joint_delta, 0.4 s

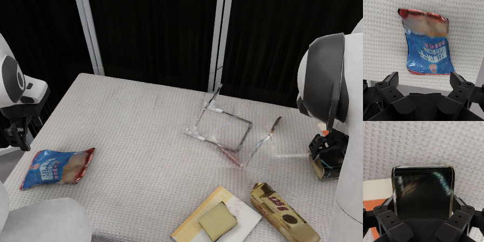R joints 14 29 -24 -123 24 148 91, 554 -352 42, 0 2 -100, -29 96 2, 85. L joints 36 -2 -1 -149 -1 146 70, 362 497 135, 0 -1 -100, -98 -17 0, 85. Camera -120 -48 819, 67 16 -72, 23 -97 0

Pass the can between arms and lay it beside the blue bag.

R513481492471481511524500 L500500500500500500500499
